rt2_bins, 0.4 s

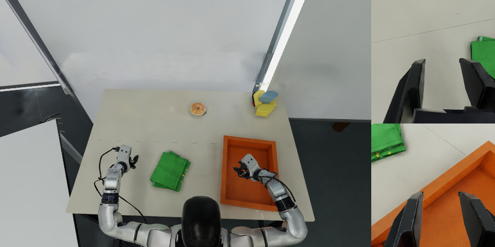R 322 -173 172, 56 58 -58, 72 -70 -1, 36. L 357 316 157, 78 -21 -59, -25 -97 2, 36. Camera -82 47 1122, 55 2 -84, 5 -100 0

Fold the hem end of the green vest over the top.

0 128 128 128 128 128 128 143 128 128 129 128 127 128 143
